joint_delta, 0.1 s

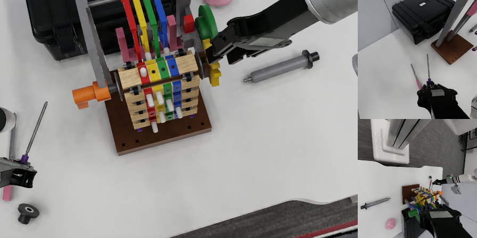R joints 44 73 -115 -97 92 65 226, 353 -59 308, 14 59 -80, -5 81 59, 30. L joints -28 -79 137 84 127 45 174, 357 260 79, 31 -15 -94, -55 -83 -5, 9. Camera 110 69 822, 32 -9 -94, -27 -96 0

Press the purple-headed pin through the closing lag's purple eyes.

R455503512498514485392499 L536540503529481432575491
